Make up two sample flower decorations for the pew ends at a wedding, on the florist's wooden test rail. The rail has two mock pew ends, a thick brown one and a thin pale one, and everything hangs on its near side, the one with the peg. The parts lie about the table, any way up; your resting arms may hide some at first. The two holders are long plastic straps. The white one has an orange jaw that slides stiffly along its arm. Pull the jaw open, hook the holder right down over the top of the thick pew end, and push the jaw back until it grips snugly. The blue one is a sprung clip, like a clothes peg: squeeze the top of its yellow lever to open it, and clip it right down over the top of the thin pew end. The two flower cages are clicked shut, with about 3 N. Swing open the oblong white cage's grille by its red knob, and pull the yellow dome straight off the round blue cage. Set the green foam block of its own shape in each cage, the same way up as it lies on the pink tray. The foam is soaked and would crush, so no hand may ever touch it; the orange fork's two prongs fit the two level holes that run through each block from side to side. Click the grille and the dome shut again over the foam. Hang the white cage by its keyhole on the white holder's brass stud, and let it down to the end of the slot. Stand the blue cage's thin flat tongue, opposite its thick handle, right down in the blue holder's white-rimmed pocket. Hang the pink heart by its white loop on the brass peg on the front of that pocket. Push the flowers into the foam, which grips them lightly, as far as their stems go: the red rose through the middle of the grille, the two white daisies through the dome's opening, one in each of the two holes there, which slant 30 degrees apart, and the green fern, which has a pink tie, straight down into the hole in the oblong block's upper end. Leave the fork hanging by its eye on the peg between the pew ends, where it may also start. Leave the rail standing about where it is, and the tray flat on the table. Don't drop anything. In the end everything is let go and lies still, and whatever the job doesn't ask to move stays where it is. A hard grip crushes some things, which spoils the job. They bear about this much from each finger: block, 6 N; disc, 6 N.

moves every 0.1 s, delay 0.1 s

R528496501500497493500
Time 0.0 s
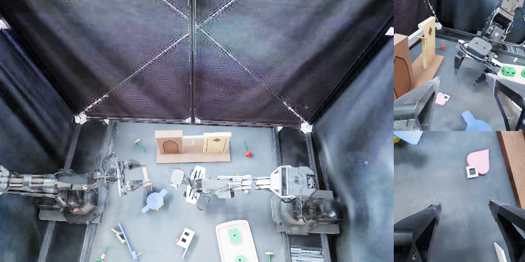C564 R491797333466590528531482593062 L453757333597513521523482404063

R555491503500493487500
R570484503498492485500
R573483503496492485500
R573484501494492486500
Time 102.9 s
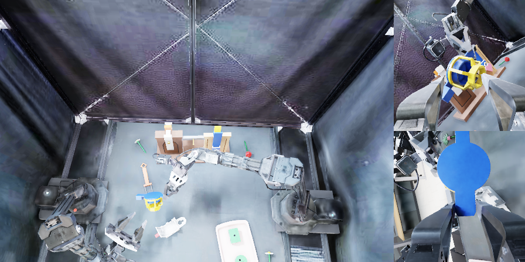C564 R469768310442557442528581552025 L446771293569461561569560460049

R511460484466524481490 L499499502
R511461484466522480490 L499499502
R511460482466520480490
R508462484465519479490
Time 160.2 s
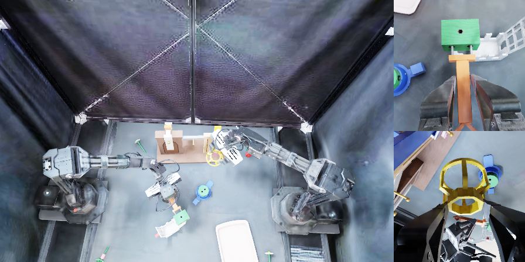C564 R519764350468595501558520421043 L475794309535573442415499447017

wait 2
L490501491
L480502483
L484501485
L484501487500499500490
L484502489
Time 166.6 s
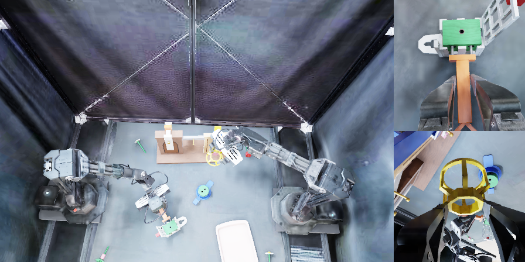C564 R519764350468595501558520421043 L463808301537573442416500446017

L496503501
L496503500
L497502499
L497502499
L497502499
L497502499
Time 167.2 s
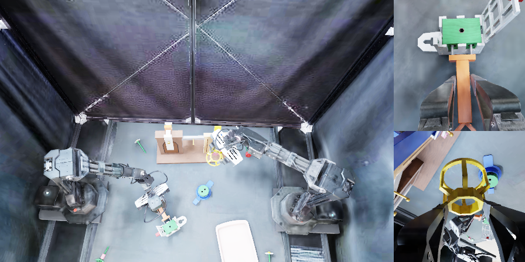C564 R519764350468595501558520421043 L463809302537573442416500446017

L498501499
hold
hold
hold
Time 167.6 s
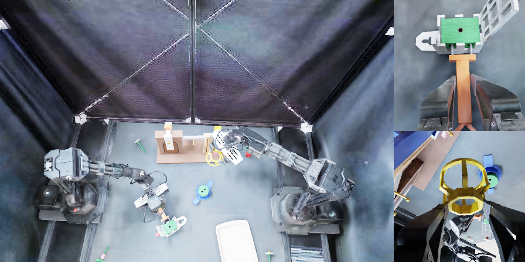C564 R519764350468595501558520421043 L462809302536573442416499446017

L500501503500499500490
L498503506
L497500511
L495497514501499499490
L494496515
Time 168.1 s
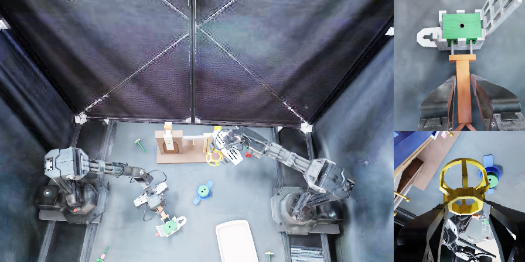C564 R519764350468595501558520421043 L461810304537573442416499445017

L493496513
L494496510
L495498508
L495499506
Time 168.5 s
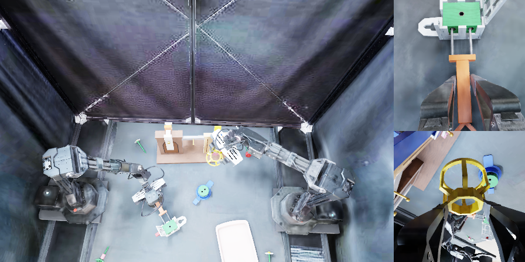C564 R519764350468595501558520421043 L459810308537573443416499445017

L495500506500500500490
L494500507
L496499505
L498499503
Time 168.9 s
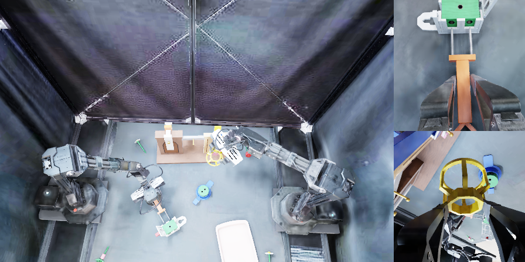C564 R519764350468595501558520421043 L457810310537573443417499445017

L500499501
hold
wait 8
R520503490501501498490 L501486505
R539506480502501497490 L502472509501501500490
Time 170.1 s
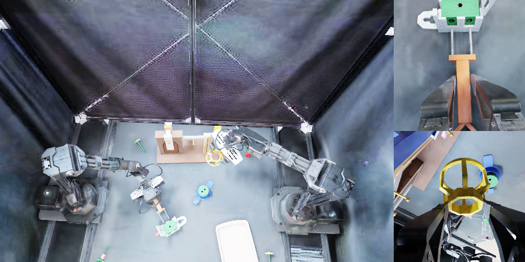C564 R519764350468595501558520421043 L457810310537573443417499445017

R550503474503502497490 L508467515505507501490
R551501474503502498490 L515468520510512501490
R550499476503502498490 L525478529519518505490
R549496477504502499490 L533485536526523508490
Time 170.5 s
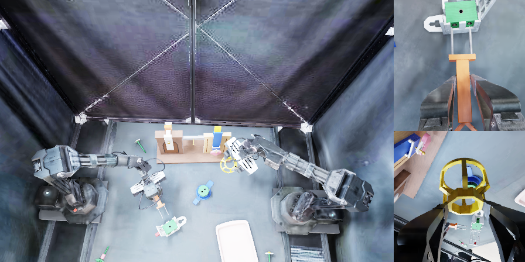C564 R533766343471596504557520420043 L458802314531577444413500451017

R531498485 L538490540532524510490
R514501492 L539491542536523512490
R504504497 L541489543539519512490
R502504499 L542488543542516511490
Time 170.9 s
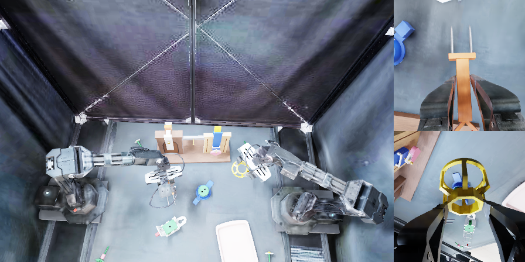C564 R545764337472596508555523420043 L470797329507597475402502479017

R501504499 L542487544544512509490
R501504499 L543486544546509508490
R500503499 L544484545548506506490
R500502499 L544483544549504505490
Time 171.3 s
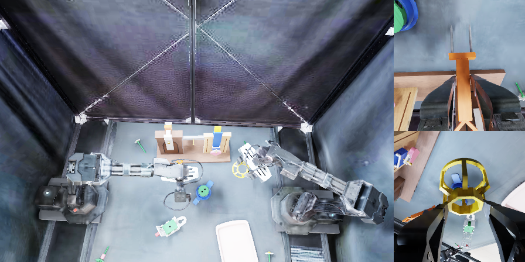C564 R545764337472596508555523420043 L483794344495596528400497492017

L538483541542503501490
L530483539535502499490
L517484536521501498490
L508485533510500497490
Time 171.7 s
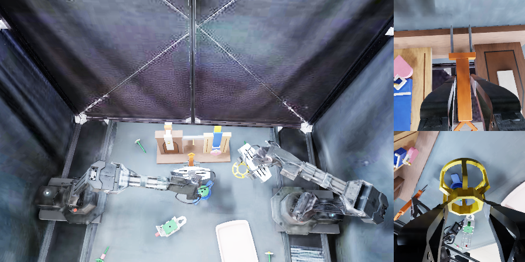C564 R545765336473596508556523420043 L494791357495573568400497495017

L504488523504499497490
L504491515502499497490
L505491507502500498490
L506492503501501498490
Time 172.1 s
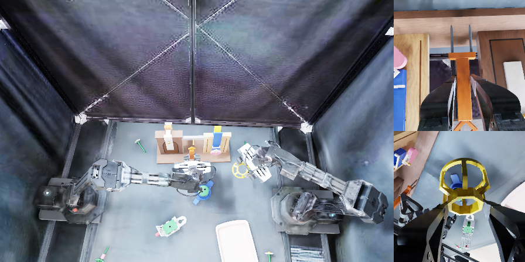C564 R545765336473596508556522420043 L494790364494570571400498493017

L506492502501501497490
L507493501501501497490
L505493501
L503495501
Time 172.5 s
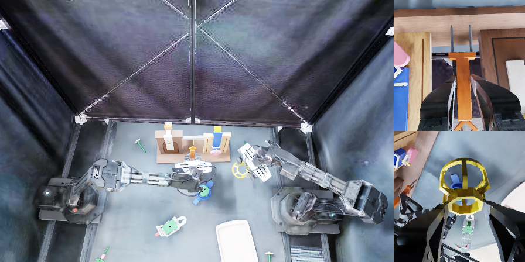C564 R545765336473596508556522420043 L495789364495570572400499494017

L501496501
L501498500
L501498500
L501498500
L500498500
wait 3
L501496502
L502494504
L502494504
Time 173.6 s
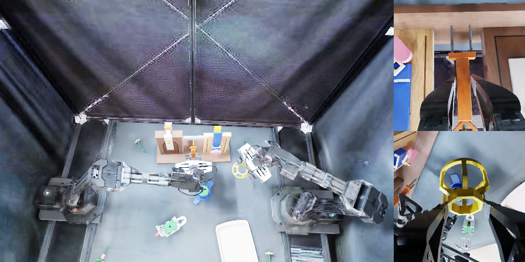C564 R545765336473596508556522420043 L496787365496569572400501494017

L500496502
L499498502
L499500501
L499499502
L498500502
L499499502
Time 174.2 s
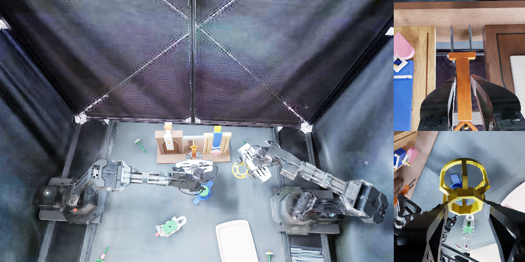C564 R545765336473596508556522420043 L497786365497569572400501494017

L498500501
hold
hold
hold
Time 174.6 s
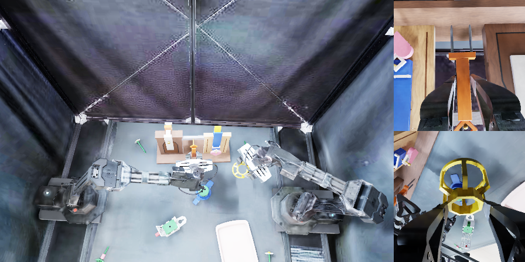C564 R545765336473596508556522420043 L496786365497569572400501494017

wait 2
L499500503
L499500506
L498500507
L499501507
L500500506
